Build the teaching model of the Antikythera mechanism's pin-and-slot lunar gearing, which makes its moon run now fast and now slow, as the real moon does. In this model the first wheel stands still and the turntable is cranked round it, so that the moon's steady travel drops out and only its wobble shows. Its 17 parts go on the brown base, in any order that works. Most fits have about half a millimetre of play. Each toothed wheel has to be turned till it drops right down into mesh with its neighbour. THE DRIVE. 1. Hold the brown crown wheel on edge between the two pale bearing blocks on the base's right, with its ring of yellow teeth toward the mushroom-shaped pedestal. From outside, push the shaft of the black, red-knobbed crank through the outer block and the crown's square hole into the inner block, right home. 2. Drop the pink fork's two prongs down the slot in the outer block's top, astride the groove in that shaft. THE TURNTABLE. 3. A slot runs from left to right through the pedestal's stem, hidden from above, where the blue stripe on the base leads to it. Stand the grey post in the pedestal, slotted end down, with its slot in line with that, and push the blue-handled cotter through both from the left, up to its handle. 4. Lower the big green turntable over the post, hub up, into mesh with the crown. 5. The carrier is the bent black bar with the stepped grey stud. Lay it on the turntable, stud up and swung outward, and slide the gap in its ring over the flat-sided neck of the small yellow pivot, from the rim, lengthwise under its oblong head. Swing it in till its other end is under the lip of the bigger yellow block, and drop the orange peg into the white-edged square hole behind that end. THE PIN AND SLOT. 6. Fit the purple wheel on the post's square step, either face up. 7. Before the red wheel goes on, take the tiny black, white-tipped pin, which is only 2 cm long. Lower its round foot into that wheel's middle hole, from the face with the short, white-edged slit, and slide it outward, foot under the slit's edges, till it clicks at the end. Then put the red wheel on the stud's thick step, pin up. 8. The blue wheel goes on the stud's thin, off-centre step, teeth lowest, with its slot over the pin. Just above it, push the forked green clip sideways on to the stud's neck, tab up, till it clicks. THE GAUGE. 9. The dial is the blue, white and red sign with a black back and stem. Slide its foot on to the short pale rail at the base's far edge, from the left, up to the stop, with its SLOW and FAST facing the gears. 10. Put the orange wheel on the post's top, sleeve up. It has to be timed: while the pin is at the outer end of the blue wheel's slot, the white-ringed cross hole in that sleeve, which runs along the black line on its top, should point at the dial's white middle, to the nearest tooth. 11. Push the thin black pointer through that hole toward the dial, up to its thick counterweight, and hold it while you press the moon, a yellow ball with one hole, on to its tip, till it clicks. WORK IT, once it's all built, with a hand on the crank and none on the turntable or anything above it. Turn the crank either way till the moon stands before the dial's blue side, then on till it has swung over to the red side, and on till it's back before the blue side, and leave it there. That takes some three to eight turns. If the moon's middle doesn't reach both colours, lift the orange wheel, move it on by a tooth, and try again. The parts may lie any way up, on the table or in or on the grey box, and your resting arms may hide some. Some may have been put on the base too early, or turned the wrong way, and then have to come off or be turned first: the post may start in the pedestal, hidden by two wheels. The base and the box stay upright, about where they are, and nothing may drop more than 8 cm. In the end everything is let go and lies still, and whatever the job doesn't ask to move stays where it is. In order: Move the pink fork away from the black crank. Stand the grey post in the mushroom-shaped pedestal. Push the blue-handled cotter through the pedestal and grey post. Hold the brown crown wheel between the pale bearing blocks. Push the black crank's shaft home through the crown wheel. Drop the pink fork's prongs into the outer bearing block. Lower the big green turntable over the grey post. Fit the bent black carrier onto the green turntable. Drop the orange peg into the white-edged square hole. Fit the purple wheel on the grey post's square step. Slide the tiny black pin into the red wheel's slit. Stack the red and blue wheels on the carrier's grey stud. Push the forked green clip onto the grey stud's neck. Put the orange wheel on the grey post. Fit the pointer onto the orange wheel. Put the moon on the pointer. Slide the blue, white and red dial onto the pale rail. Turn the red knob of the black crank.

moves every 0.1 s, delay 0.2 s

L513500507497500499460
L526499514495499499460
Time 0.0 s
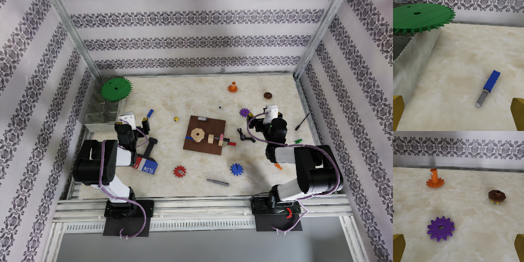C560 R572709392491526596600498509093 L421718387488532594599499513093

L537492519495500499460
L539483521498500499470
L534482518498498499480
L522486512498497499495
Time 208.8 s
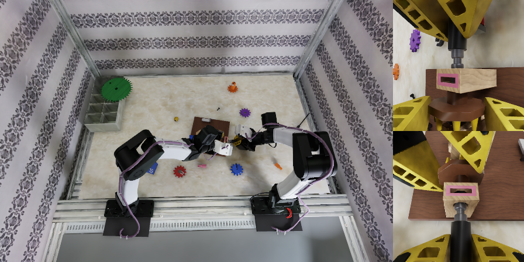C560 R540729362422561516517496598016 L527728366559563552487570430044

R494499503
R494499502499499501490
R494499502
R494499502
R494499502
R494499501
R494499501
R494499502
R494499501
R494499502
R494499502
R494499502
R495499502
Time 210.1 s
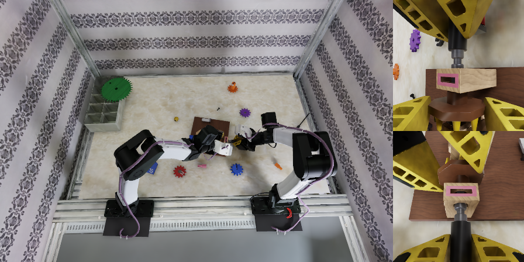C560 R540729362422561515517497598016 L527728366558563552487570430044

R495499502
R495499502
R495499502
R496499502
R497500502
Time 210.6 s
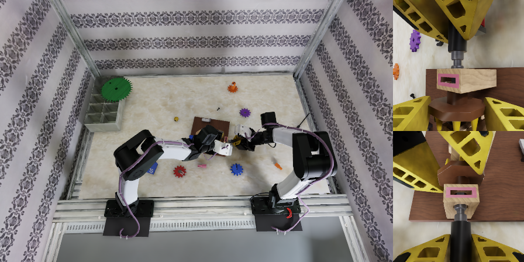C560 R539729363422561515517497599016 L527727366558563552487570430044

R497500502
R497500502
R497500501
R497500501
R497500501
R497500501
R497500501
R497500501
R497500501
R499500501 L500499500
R500499501
R499499501
R498499501
R497499501498499502490
R497498501497499502490
R497499502498499502490
R497500502500499502490
R497500502502499501490
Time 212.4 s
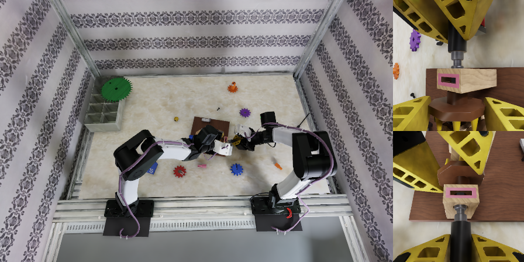C560 R539729363422561514517498599016 L527727366558563552487570430044

R496501501503499501490
R496501500
R496500499
R496499500500499502490
R496499501498499502490
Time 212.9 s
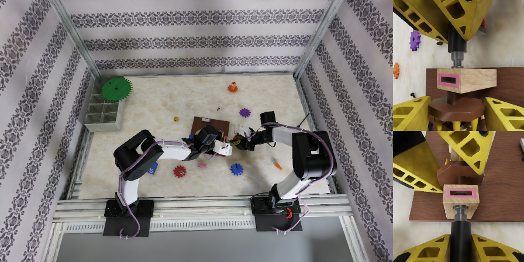C560 R539729363422561515517498599016 L527727366558563552487570430044

R495499501
R495499502
R495500501500499502490
R495500500
R494500500
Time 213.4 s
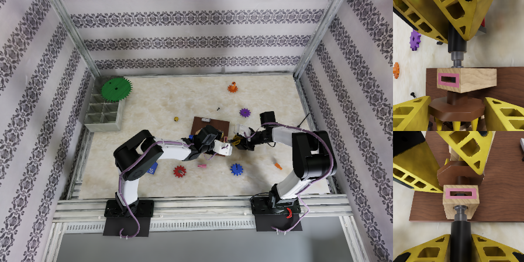C560 R539729363422561514517498599016 L527727366558563552487570430044

R495500501
R495500501
R495500501
R495500500
R495500501
R495500501
R495500500
R495500501
R495500501
R495500501
R495500501
R495500501
R497499501 L500499500
R499497501501498503490
R498497501501498503490
R496497500501498503490
R496497500501498503490
R496498499501498503490
R496498499501498503490
R496498500501498502490
R496498501501498502490
R496498501501498502490
R496497501501498502490
R496497500500499503490
R497497500
R497497500
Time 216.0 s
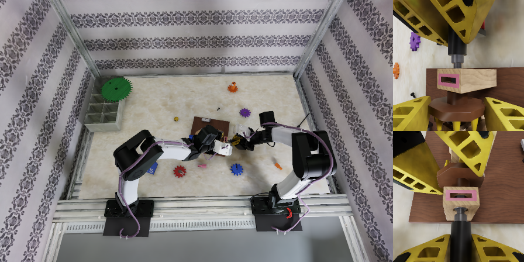C560 R538729363422561514516497599016 L527727366558563552487570430044

R497497500
R497497500
R498497500
R498497500
R498497500
R499497500
R499497500
R499497500
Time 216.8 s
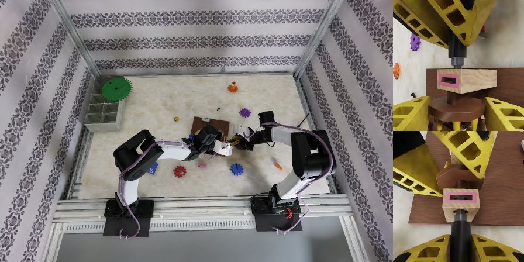C560 R538729363422561514516498599016 L527727366558563552487570430044

R499497500
R499497500
R499497500
R498499499
R498500499500500501490
R497500499
R496499500
R495500501
R494500501
R494500501
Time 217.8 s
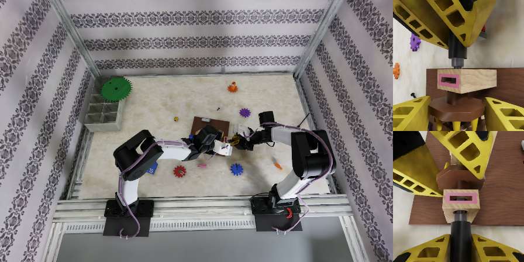C560 R537729363422561514516499599016 L527727366558563552487570430044

R495500500
R494499500
R494499500
R493498500502498501490
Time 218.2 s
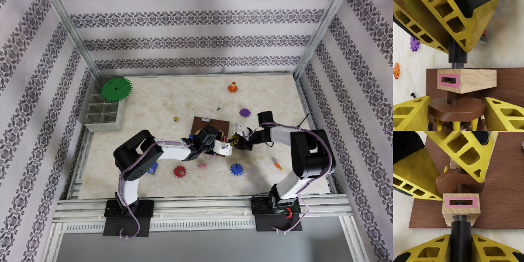C560 R536729363421560513517500599016 L527727366558563552487570430044

R494497501503498501490
R494497501503498501490
R494497501502498502490
R494497501503498502490
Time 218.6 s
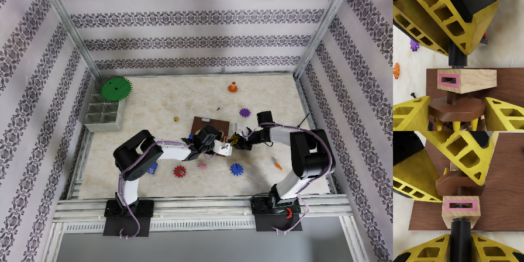C560 R536729363421560513517500599016 L527727365558563552487570430044

R494496501503498501490
R494497500502498501490
R495496500503498501490
R495497500502498501490
R496497500502498501490
R497497500
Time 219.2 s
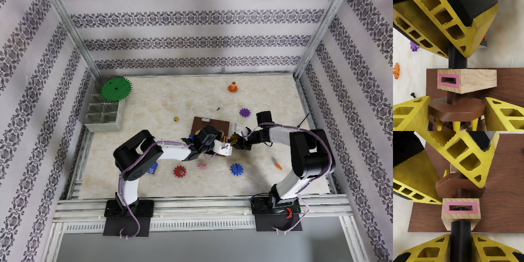C560 R535729363421560513516500599016 L527727365558563552487570430044

R497497500
R497497500
R497497500
R497497500
R497497500
R497497500
R497497500
R497497500
R497499500502500500490 L499500501
R497500500502501499490 L497500502
R496500500 L495500502500501499490
R494500501 L494500502
R493501501 L493500503
R493501502502501499490 L493500503
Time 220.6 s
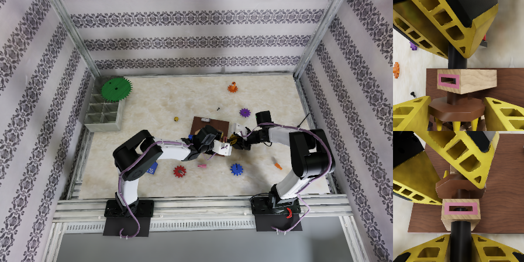C560 R534729363421560513517500599016 L526727366558563552486570430044

R493501502 L493500503
R493501502 L492500504501501499490
R493501503502502499490 L493500504
R494501503503502499490 L494500504
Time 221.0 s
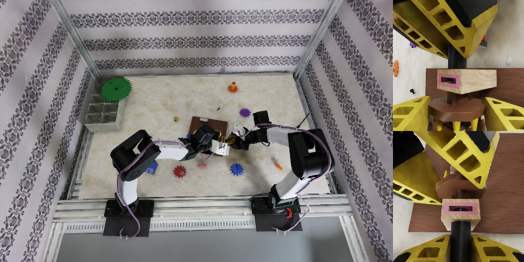C560 R532729363422561513517501598016 L523727366559563551486570430044

R496501503503502499490 L495500504
R497501503503501499490 L497500504
R499501503503501499490 L498500503
R499501503503501499490 L499500503
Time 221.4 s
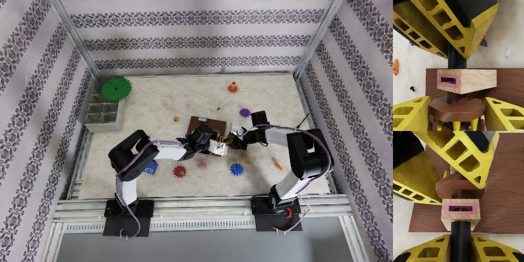C560 R531729363422561513518501598016 L522727366559563551486570430044

R499501503503501499490 L499500504
R499501503503501499490 L499500503
R499501503504501499490 L499500503
R500501503504501499490 L499500503
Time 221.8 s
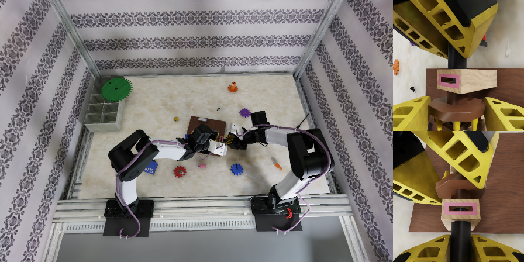C560 R530729363422561513518502598016 L522727366560563550486570430044

R500501503504501499490 L499500503
R500501502503501499490 L500500503
R500501502503501499490 L500500503
R500501502503501499490 L500500502
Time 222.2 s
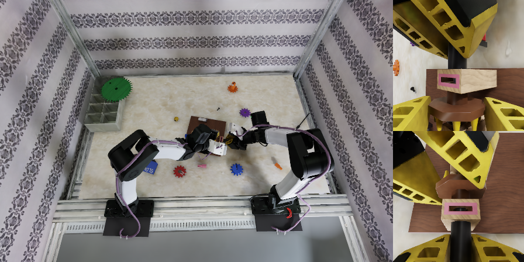C560 R530729363422561514518501598016 L522727366560562550486570430044

R500501502503501499490 L500500502
R500501502503501499490 L500500502
R500501502503501499490 L500500502
R500501502503501499490 L500500502
R500501502503501499490 L500500502
R500501502503501499490 L500500502
R500501501501500499514 L500500501500500500514
R500501499500500500510 L500500500499501499510
R501501500500500500507 L500501499499501500506
R508506503499504496500 L499504497
R514502500498503496500 L494501493
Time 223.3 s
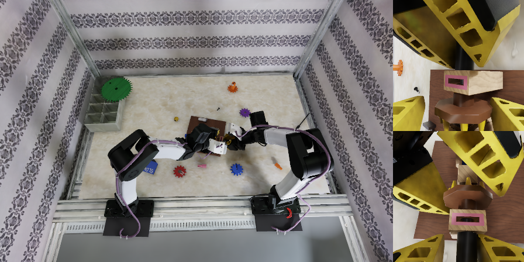C560 R528728362419558512515501599026 L522726367561561551487571431055

R519500497498502497500 L490498490498501502500
R523497496498502497500 L487497488498501503500
R522499496497503496500 L487497488497501503500
R528497497497505494500 L484492486498501503500
R535496500496508492500 L481488483498500503500
